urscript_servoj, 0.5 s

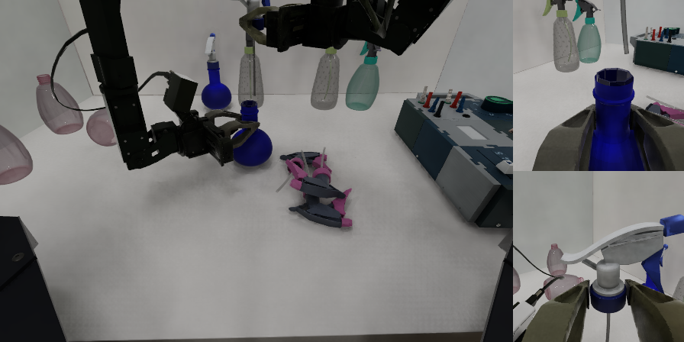R joints 36 9 53 -18 -63 7, 340 -2 253, 64 77 -1, 77 -64 -1, 32. L joints -27 50 43 26 -92 0, 338 10 81, 56 -83 -5, -83 -56 1, 27. Camera -116 -8 310, 80 1 -60, 1 -100 -1
servoj([0.6228, 0.1492, 0.9282, -0.3169, -1.1073, 0.1202]) # right
rq_move(137) # right
servoj([-0.4728, 0.8685, 0.7522, 0.4579, -1.6069, -0.0055]) # left
rq_move(153) # left

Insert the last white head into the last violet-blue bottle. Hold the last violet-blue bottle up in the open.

servoj([0.6381, 0.1568, 0.9001, -0.3085, -1.0904, 0.1216]) # right
rq_move(255) # right
rq_move(255) # left
